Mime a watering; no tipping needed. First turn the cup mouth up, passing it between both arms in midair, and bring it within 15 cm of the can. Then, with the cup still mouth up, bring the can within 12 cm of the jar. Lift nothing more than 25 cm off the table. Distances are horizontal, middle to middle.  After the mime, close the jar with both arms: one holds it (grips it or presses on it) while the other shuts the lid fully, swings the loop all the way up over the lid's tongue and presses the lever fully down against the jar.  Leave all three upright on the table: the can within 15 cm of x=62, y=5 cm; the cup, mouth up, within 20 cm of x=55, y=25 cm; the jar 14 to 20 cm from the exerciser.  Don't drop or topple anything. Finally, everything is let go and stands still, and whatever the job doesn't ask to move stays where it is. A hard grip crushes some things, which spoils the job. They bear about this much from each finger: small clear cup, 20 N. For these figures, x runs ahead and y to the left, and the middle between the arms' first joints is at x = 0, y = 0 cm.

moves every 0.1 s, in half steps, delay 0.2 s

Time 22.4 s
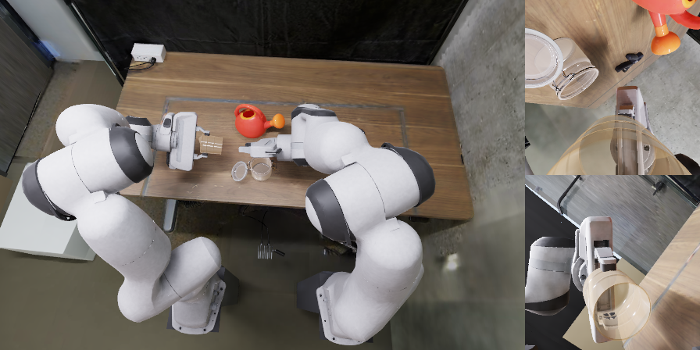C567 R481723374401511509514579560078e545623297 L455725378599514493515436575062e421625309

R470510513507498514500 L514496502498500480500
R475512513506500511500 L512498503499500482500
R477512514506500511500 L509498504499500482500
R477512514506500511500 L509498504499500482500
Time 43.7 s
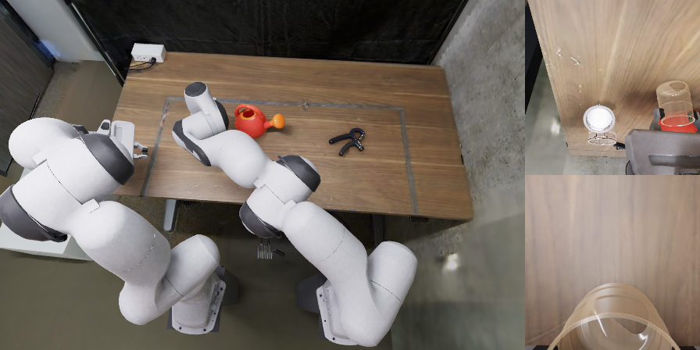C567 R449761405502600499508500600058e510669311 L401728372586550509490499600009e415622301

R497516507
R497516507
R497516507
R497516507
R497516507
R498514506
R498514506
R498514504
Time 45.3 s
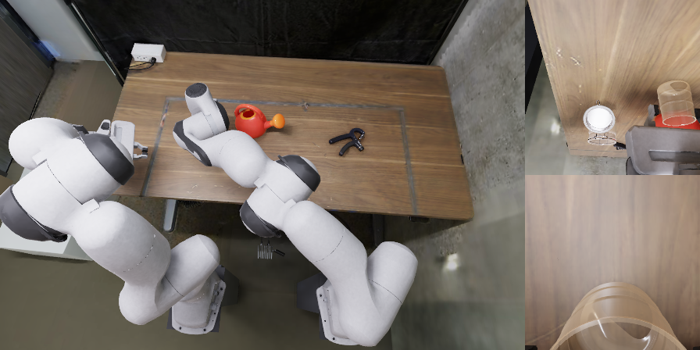C567 R450764405502600499508501600079e510671311 L401728372586550509490499600009e415622301

R494490508
R494490508
R495492507
R495492507
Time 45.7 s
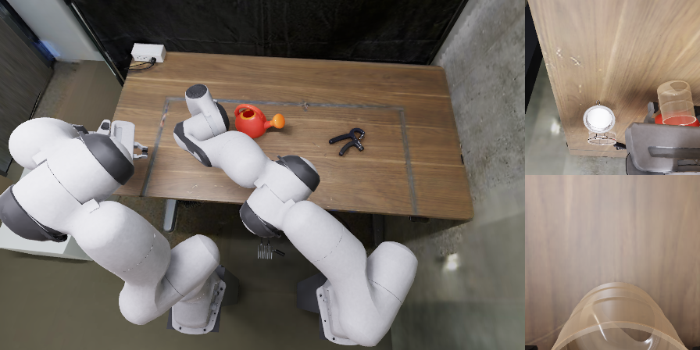C567 R449764405502600499508501600078e510671311 L401728372586550509490499600009e415622301

R496494505
R496494505
R496494505
R496494505
R498494506
R498494506
R498494504
R498494504
R497494501
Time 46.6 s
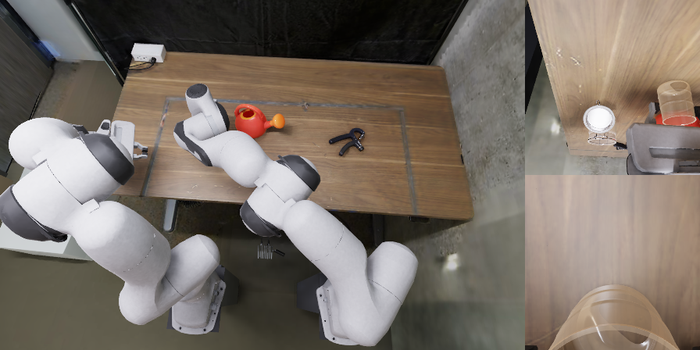C567 R449764406501600500507500600078e511671312 L401728372586550509490499600009e415622301

R497494501
R497496501
R497496501
R499496502
R499496502
R499496502
R500496500
R500496500
R498496499
R500496500
R500496500
R500496500
R500496500
R500454500
R500412500
R501372498
R503348493
R518344493496504500500
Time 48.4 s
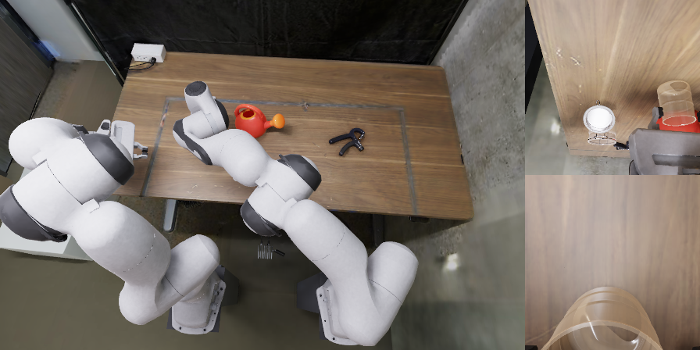C567 R448757408501600502505498600078e512668311 L401728372586550509490499600009e415622301

R534352497496508498500
R560396506494514498493
R583438514494518498493
R590474514494520498500
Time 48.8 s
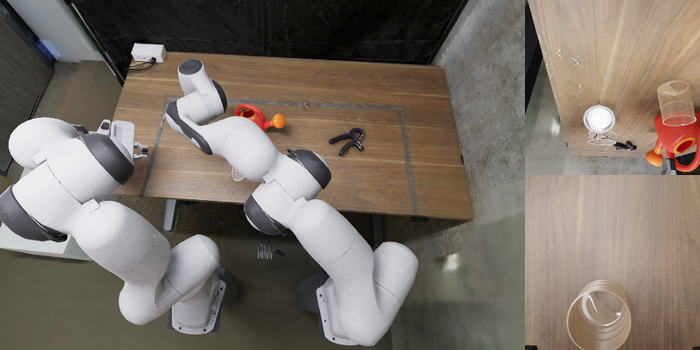C567 R450734410499600502506498600070e515659311 L401728372586550509490499600009e415622301

R596496515495520496496
R597502513494520498500
R590502512496518498500
R590498514496520498500
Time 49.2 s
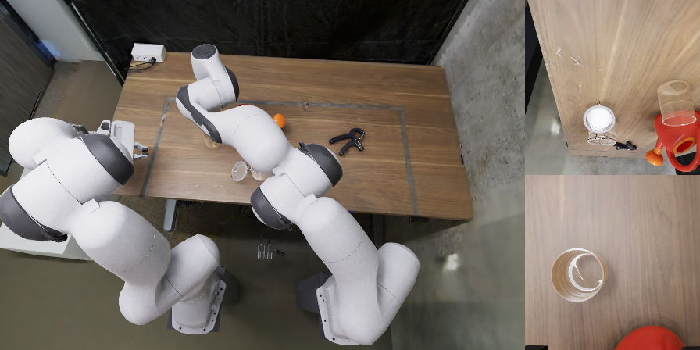C567 R463731416500600501513499599059e520655312 L401728372586550509490499600009e415622301

R590496514498520499500
R584494512497518501500
R562494502497514501500
R553494499497512501494
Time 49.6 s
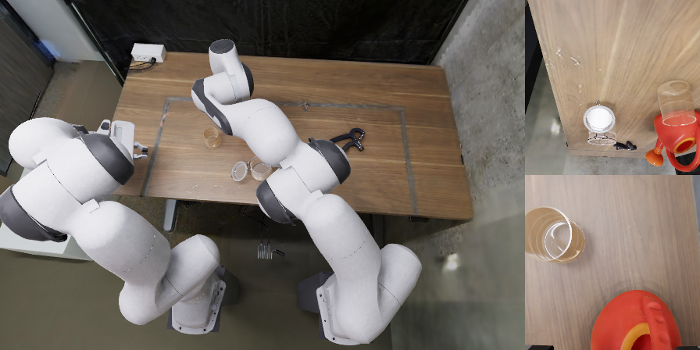C567 R475732422501600501521499598062e523653314 L401728372586550509490499600009e415622301

R544494495497512501494
R540494493497510501500
R538494492497510501505
R534494493499510502500
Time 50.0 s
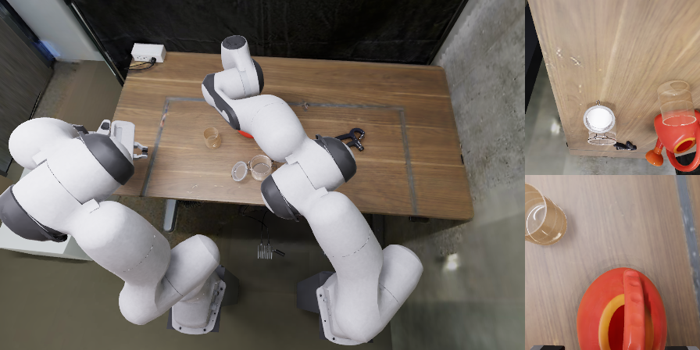C567 R482732424501600500525499597054e525652316 L401728372586550509490499600009e415622301

R530494491499510502500
R528494490499508502500
R527494488497508501500
R525492487497508501500
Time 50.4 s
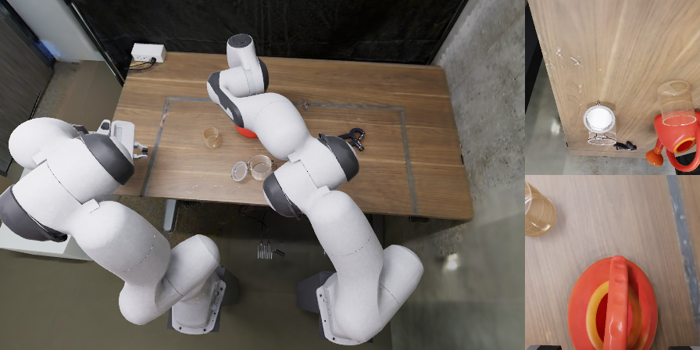C567 R486733426502600501527499596054e527652316 L401728372586550509490499600009e415622301

R523492486497508501500
R518492484497508503500
R514492482497506503500
R510492481497506503500
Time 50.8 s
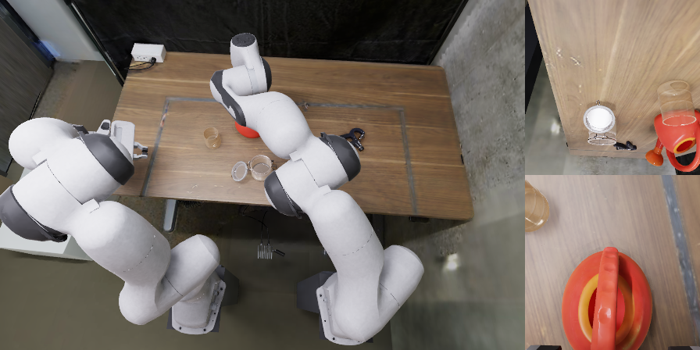C567 R488733427502600501528499596054e527652317 L401728372586550509490499600009e415622301

R509492480497506503500
R507492479497506503500
R507492479497506503500
R507492479497506503500
R507492479497506503500
R507492479497506503500
R506494481497504503500
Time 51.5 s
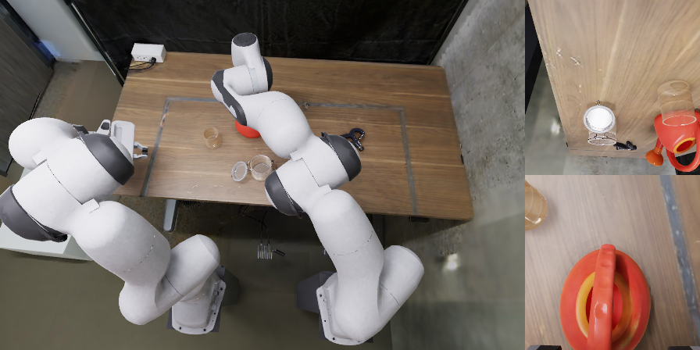C567 R489733427502600501529499596054e528651317 L401728372586550509490499600009e415622301

R503498484
R499502487
R497506492
R496508494
